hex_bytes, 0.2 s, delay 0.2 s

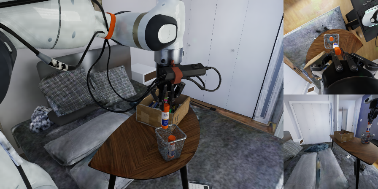R 78 342 573, -1 100 -2, -94 -2 -34, 28. Camera 570, -1 45 89, 100 2 0

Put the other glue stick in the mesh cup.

8057DF846800800800FF9
